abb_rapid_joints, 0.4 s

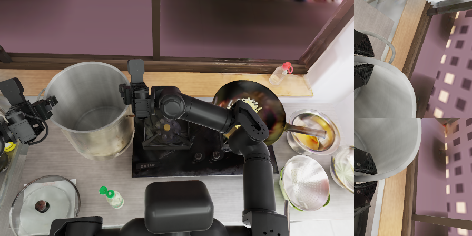R joints -90 -9 75 -87 -129 20 -73, 572 159 510, 70 29 -66, 23 -96 -18, 12. L joints 0 77 28 -113 134 49 61, 505 443 512, 75 9 -65, 27 -94 18, 12. Camera 0 37 1347, 46 -7 -89, -3 -100 7
T_ROB_R: MoveAbsJ [-90.0,-9.2,74.7,-87.5,-128.5,20.1,-73.0], vmax, fine, tool0;
T_ROB_R: g_MoveTo 12.3;
T_ROB_L: MoveAbsJ [-0.5,77.4,28.3,-112.7,133.7,48.5,61.0], vmax, fine, tool0;
T_ROB_L: g_MoveTo 12.1;

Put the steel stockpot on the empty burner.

T_ROB_R: MoveAbsJ [-94.6,-13.2,76.2,-89.7,-132.4,18.4,-72.2], vmax, fine, tool0;
T_ROB_R: g_MoveTo 0.0;
T_ROB_L: MoveAbsJ [-2.8,85.2,23.1,-114.3,137.1,40.7,58.3], vmax, fine, tool0;
T_ROB_L: g_MoveTo 0.0;
